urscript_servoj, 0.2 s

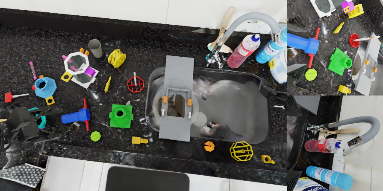R joints 1 -17 -20 -136 7 74 45, 479 -342 241, 78 20 -60, 24 -97 -2, 103. L joints 61 61 28 -110 26 -2 -38, 282 357 107, 42 -56 -71, -84 -54 -6, 69. Camera 160 48 884, 31 4 -95, 12 -99 0
servoj([0.0245, -0.2924, -0.3404, -2.3669, 0.1272, 1.2982, 0.7835]) # right
rq_move(0) # right
servoj([1.0659, 1.0627, 0.4964, -1.9232, 0.4572, -0.0381, -0.6710]) # left
rq_move(85) # left

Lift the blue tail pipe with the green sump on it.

servoj([1.0005, 1.1465, 0.4305, -1.8291, 0.4556, -0.0786, -0.7104]) # left
rq_move(86) # left
